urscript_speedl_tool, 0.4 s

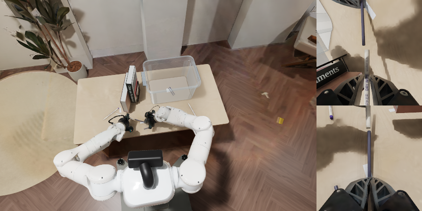R -111 1342 580, -63 77 11, 16 -1 99, 4. L -238 1289 589, 12 69 71, -46 68 -58, 9. Camera 1360, 0 88 47, 100 0 0

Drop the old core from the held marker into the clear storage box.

speedl(in_tool([-0.014, 0.053, -0.189, -0.18, -0.01, 0.22]), a=5) # right
rq_move(255) # right
speedl(in_tool([0.001, 0.004, 0.000, -0.01, 0.00, 0.00]), a=5) # left
rq_move(255) # left
